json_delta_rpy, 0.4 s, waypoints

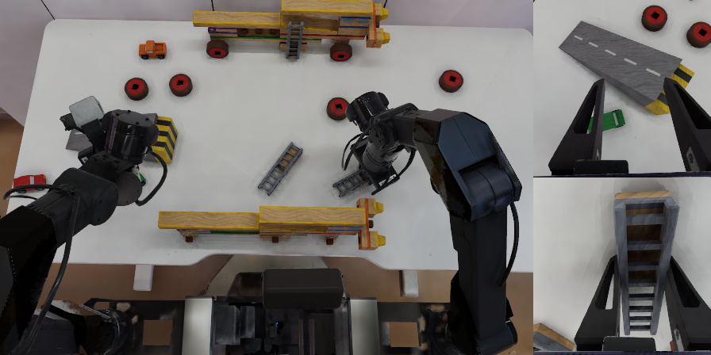R 323 -185 14, -1 0 -100, -87 -49 0, 32. L 328 301 202, 68 33 -65, 47 -88 4, 47. Camera -1 33 954, 32 0 -95, 0 -100 0

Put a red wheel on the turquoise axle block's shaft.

{"right": {"position": {"x": -0.6, "y": -0.3, "z": 13.7}, "rotation": {"roll": -0.2, "pitch": 0.4, "yaw": 0.1}, "grip": 0.49}, "left": {"position": {"x": 4.1, "y": -58.2, "z": -20.5}, "rotation": {"roll": 0.0, "pitch": 6.3, "yaw": -11.6}}}
